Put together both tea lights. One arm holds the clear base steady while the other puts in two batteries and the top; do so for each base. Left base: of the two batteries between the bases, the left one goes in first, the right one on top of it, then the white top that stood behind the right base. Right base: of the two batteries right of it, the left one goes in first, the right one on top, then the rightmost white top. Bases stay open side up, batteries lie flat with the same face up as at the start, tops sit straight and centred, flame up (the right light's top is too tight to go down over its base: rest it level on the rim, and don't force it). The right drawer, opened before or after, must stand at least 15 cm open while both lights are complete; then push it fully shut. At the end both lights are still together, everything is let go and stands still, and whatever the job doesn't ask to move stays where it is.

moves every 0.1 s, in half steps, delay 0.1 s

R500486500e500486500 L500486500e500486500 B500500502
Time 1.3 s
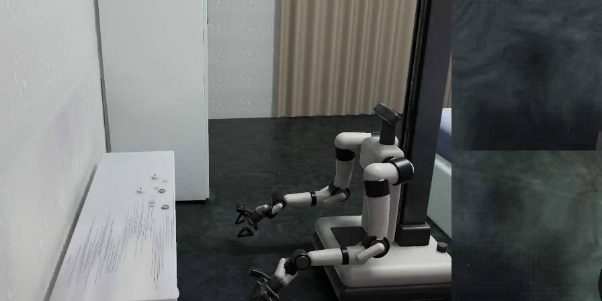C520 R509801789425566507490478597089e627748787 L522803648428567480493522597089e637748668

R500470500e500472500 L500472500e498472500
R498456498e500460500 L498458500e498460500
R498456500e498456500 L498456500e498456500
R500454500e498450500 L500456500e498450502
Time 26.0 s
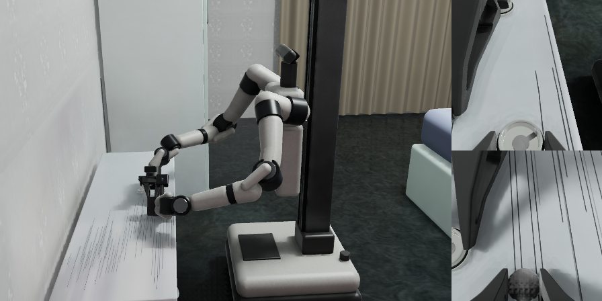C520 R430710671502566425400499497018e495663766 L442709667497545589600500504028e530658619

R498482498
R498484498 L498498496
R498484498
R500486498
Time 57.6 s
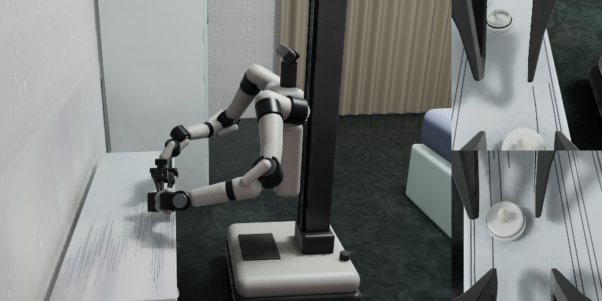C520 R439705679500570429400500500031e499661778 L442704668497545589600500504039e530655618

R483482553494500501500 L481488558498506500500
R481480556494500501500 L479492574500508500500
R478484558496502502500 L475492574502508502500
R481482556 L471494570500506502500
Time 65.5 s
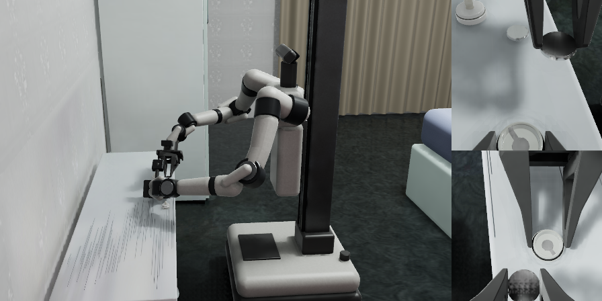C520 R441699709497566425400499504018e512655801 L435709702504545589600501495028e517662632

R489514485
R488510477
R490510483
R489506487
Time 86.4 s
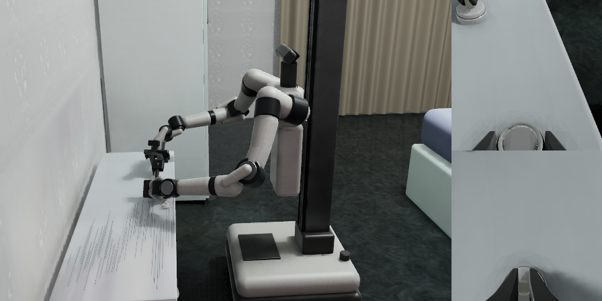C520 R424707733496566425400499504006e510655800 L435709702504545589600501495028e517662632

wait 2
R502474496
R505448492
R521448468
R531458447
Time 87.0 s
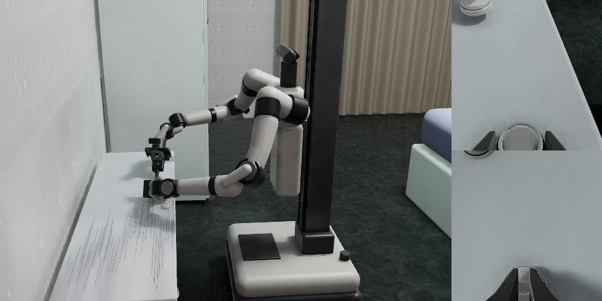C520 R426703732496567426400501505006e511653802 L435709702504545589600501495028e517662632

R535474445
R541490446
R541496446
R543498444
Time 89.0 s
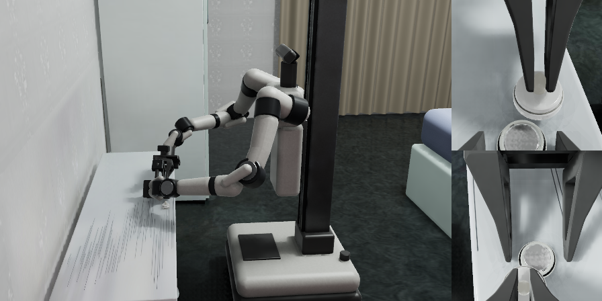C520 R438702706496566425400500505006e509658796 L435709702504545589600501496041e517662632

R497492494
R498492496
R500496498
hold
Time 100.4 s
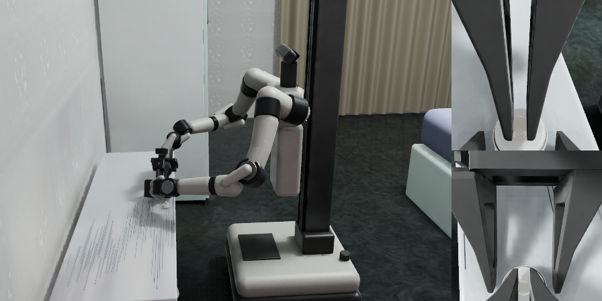C520 R436704701496566425400500504006e507660793 L436709703505545589600500495040e518662632

R498496500
hold
hold
L500496500500500502483
L500498500500500500483
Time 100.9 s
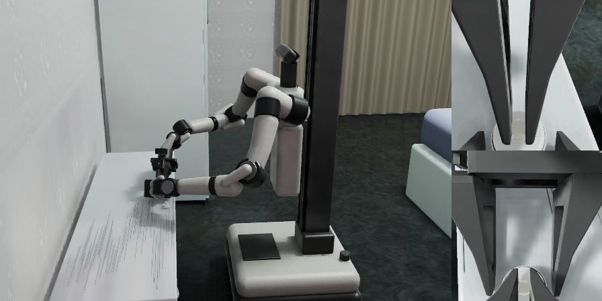C520 R436704701496566425400499504006e507660793 L436709703504545589600500495037e518662632

L502498498500500500490
hold
hold
hold
L500498500500500500506
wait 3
R500498502500500500509
R502498502502500500509
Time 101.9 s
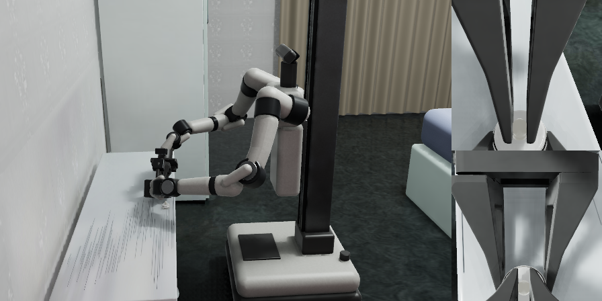C520 R436704701496566425400499504007e507660793 L435709703504545589600500495028e518662632

R502498500500500500507
hold
hold
hold
R502490502 L500494500500500500517
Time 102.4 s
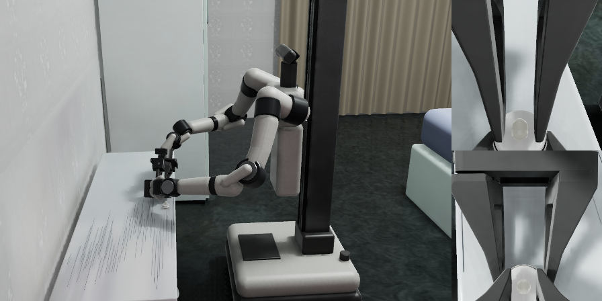C520 R436704701496566425400500505014e507660793 L435709703504545589600500495028e518662632

R499480506 L500492500500500500517
R504464522500500498540 L500494500500500500512
R505446535498502500540 L500494502
R511462549492514495538 L499478490
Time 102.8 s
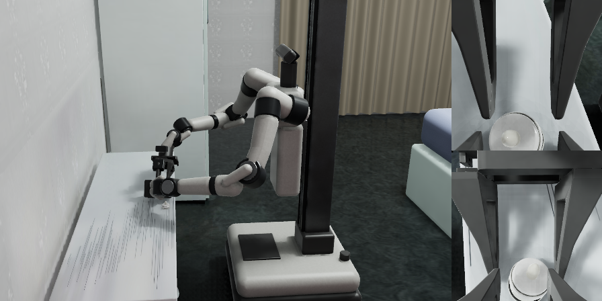C520 R436700704496566425400500505037e509659795 L436709703504545589600500496043e518662632

R521488552485526489518 L498464478
R537520560481534484507 L497458468
R543530560482534482500 L494454461
R541526560481532484500 L495456463
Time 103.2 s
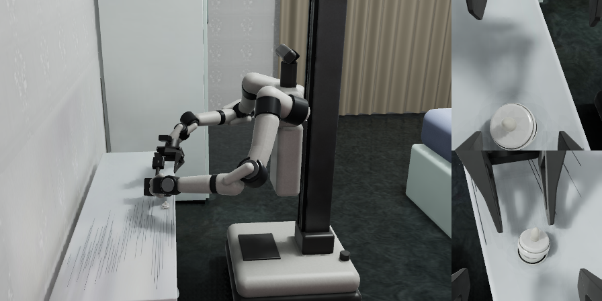C520 R439696714486558419403507522065e518658804 L436705698504545589600499496043e519660629

R539520560479532486500 L497462468
R543522558479532484500 L498474482
R545526558479532484500 L499484494
R543526554481530484500 L500488502
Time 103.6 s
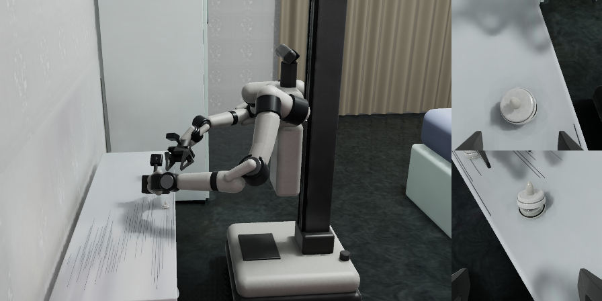C520 R445698726472547416411521542065e533659811 L435701693504546589600499496043e520657626

R543528554481530484500e568476528 L500490504
R542530550479530484500e569486516 L500490502
R540536548480530482500 L500490502
R536544542478532482500 L500490502
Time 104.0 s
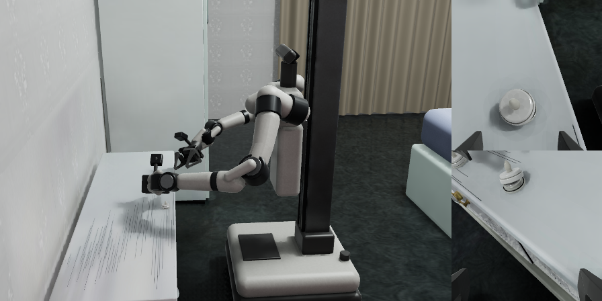C520 R451701738457538418424534555065e547657815 L435700693504545589600499496043e520657626

R528544541477534484500 L498492502
R518552544479534486500 L498494500
R508558543481532488500
R503548534487524491500
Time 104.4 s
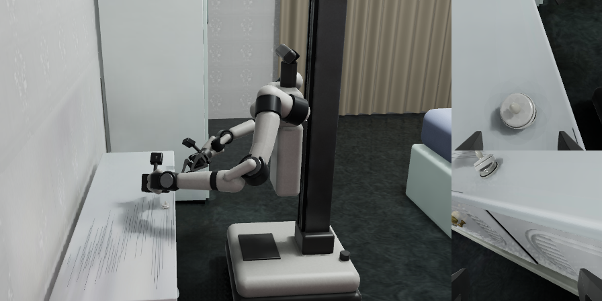C520 R456710745444531423440550563065e560664811 L435699693504545589600500495043e520657626

R502550524487520491500
R494558526485524491500
R494558526485524491500e513534469
R488552525487524493500e511536465
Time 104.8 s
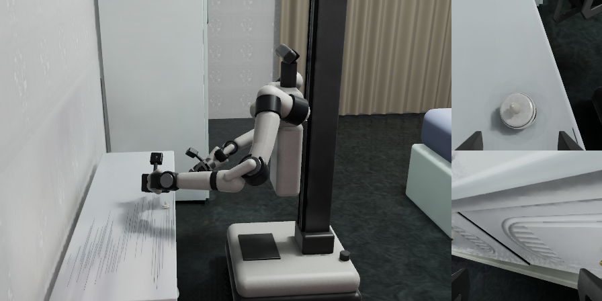C520 R457722750435528429455561565065e564669807 L435699693504545589600500495043e520657626

R484552525484524495500
R490552521486522495500
R492554521487522493500
R488554523485524493500
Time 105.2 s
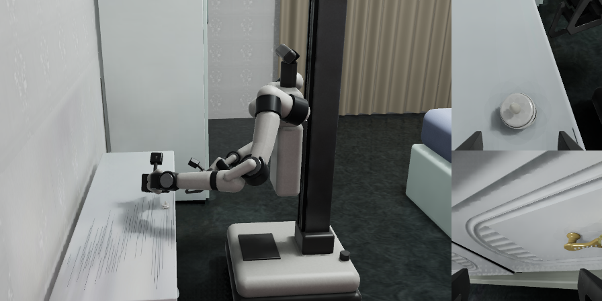C520 R455734755426526438470569566065e565675800 L435699693504545589600500495043e520657626

R488550521484520495500
R490546517484520495500
R489542515486520495500
R491538513488518497500
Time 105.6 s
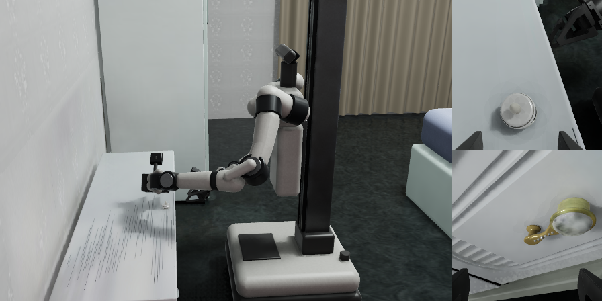C520 R454746760419526447483576563065e564681794 L435699693504545589600500495043e520657626

R493522507490510499500
R491516505492508499500
R491514505492508499500
R494516503492508497500
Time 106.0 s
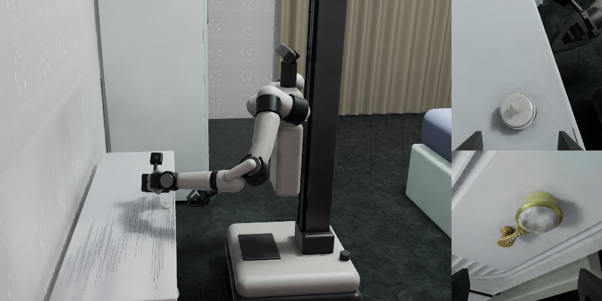C520 R453752762416525452489579560065e563684790 L435699693504545589600500495043e520657626

R498512502494508497500
R496504500
R492500495
R486502495
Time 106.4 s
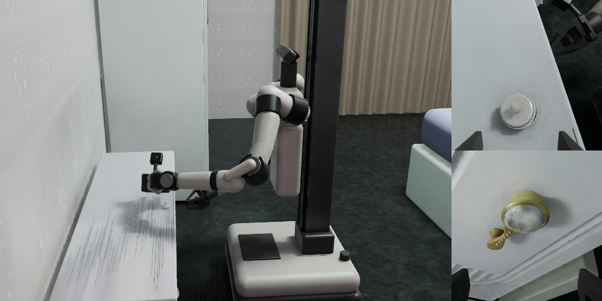C520 R453755763415525455493581558065e562685788 L435699693504545589600500495043e520657626

R483500492
R483498492
R491498493
R496500496
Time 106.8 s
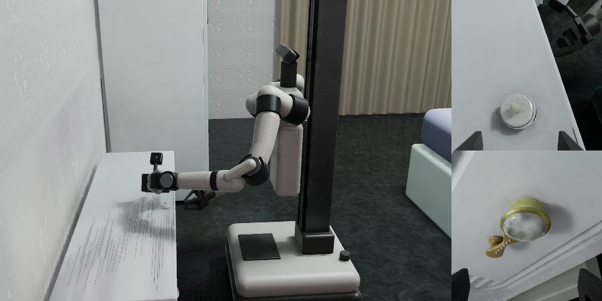C520 R450755762414524455493581558065e560686787 L435699693504545589600500495043e520657626

hold
hold
hold
hold
hold
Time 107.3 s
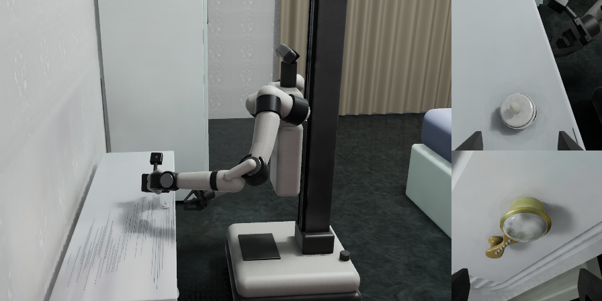C520 R450755761414524455493582557065e560686787 L435699693504545589600500495043e520657626

hold
hold
R510482501502494500460
R520466502506490503460
R519440494514480503472
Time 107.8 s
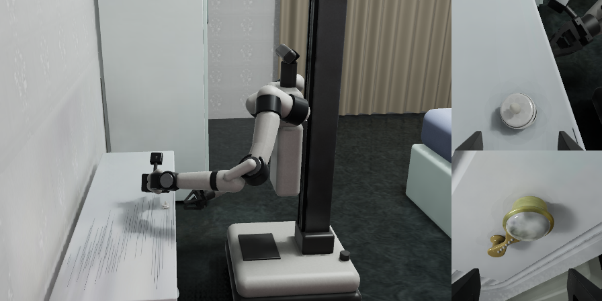C520 R450753761415524453491581558041e560685788 L435699693504545589600500495043e520657626

R513430485520472502492
R506418474522466502500
R504416476522466502500
R506416474522468504500
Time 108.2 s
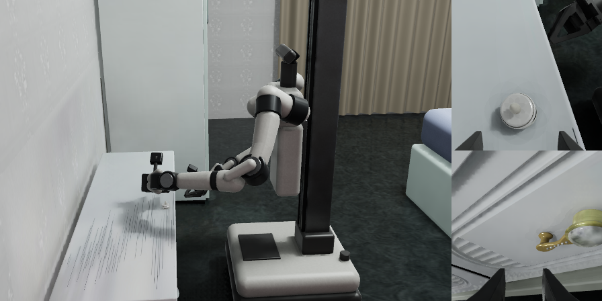C520 R452739757424528441477573565022e562678798 L435699693504545589600500495043e520657626

R511422471522468502500
R511422469522466502500
R509420469524466502500
R505422468524466502500
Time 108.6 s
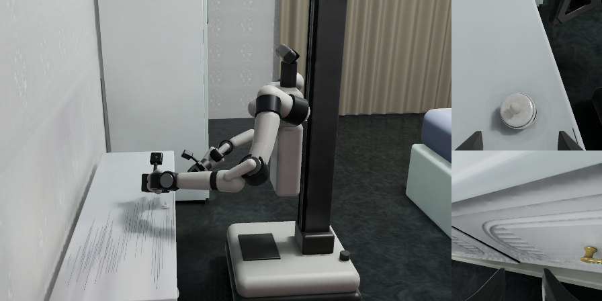C520 R452722752437535430460561568022e558668808 L435699693504545589600500495043e520657626

R508426463522466502500
R500434460522466502500e449458525
R488434455522466504500
R484448454522466506500
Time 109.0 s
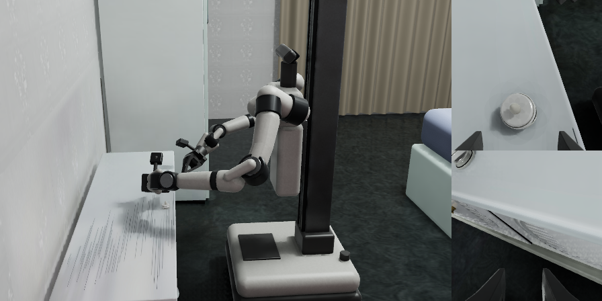C520 R452709745454545424444551565022e550659814 L435699693504545589600500495043e520657626

R484458458524466506500
R480464458524466506500
R472464457521466508500
R464466454521466510500
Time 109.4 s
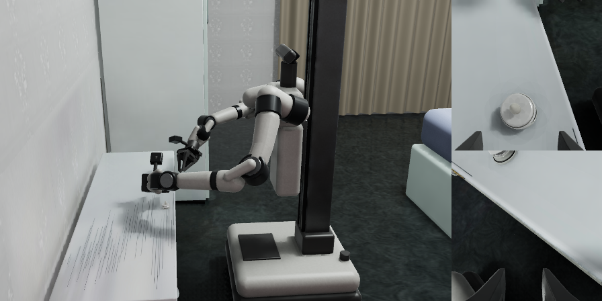C520 R450703735471557423428540556022e535652815 L435699693504545589600500495043e520657626

R460466450519468508500
R463468444517468508500
R461468444517468508500
R465472445520466506500
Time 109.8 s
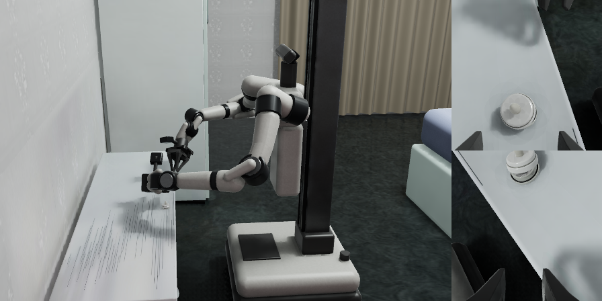C520 R445701726486567427415530544022e520652809 L435699693504545589600500495043e520657626

R467472445520466506500
R465470445517468508500
R467472445517468508500
R471476447520468506500
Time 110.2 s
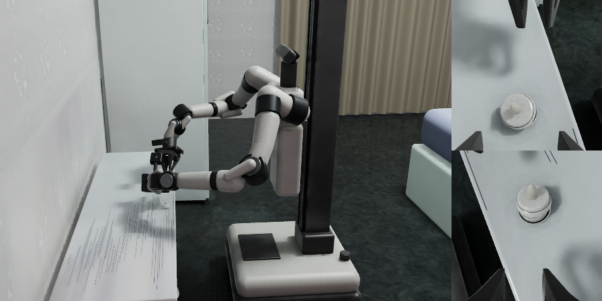C520 R439698716499577436406521526022e506648799 L435699693504545589600500495043e520657626

R473476449518470506500
R481478466510482503500
R485482470508486503500
R488492475510484501500
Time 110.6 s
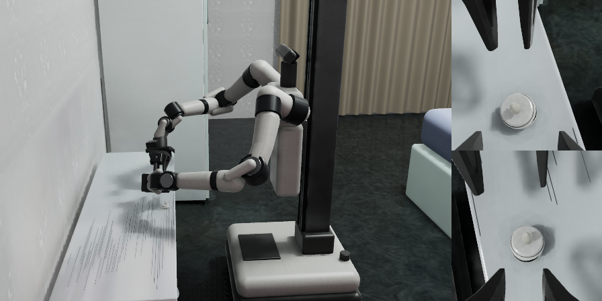C520 R434696708507583445402516512022e496642790 L435699693504545589600500495043e520657626

R494494479506488501500
R498494482
R501508492
R504518496
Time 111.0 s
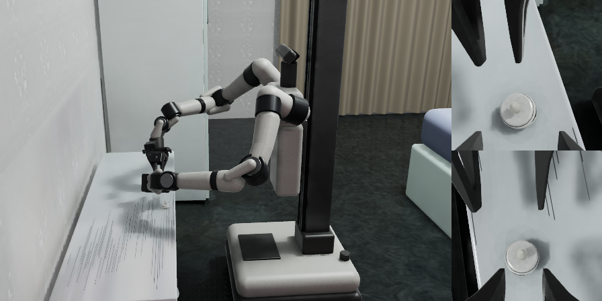C520 R432695704509585449401515506022e492640785 L435699693504545589600500495043e520657626

R507518493
R505518494
R502512498
R502512496
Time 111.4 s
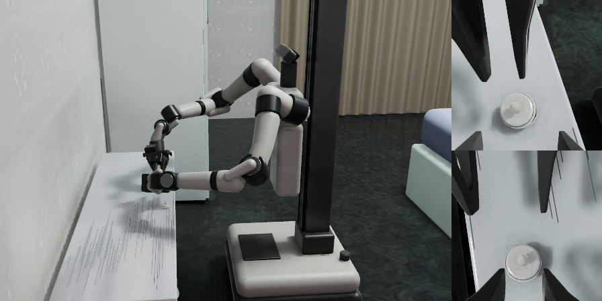C520 R433698703510585449401516506022e492641785 L435699693504545589600500495043e520657626

R503514494
R503512494
R502506498
hold
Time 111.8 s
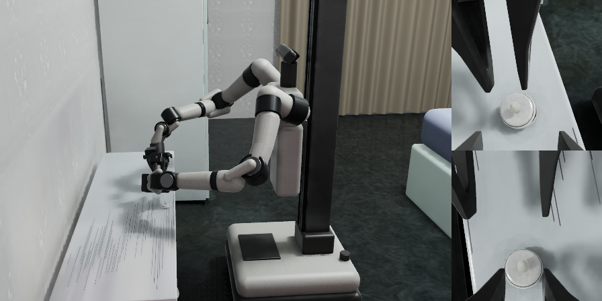C520 R434700702511585449401516506022e492642784 L435699693504545589600500495043e520657626

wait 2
R502510496
R503516494
R505516492
R507514495
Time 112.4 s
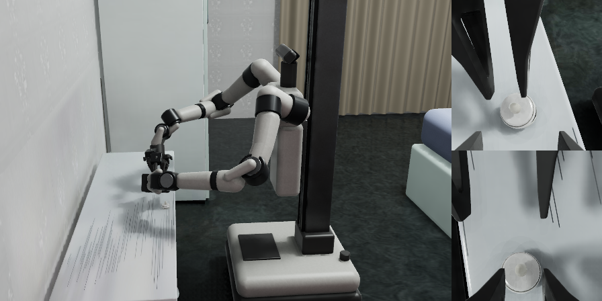C520 R434702702510585448401515506022e493643784 L435699693504545589600500495043e520657626

R504508496
R504510496
R505512494
R505512494
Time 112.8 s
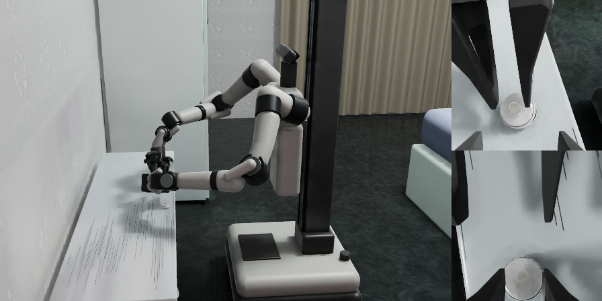C520 R434704701510585448401515506022e493644783 L435699693504545589600500495043e520657626

R502506496
hold
R500498498500500500484
R502498498500500500484
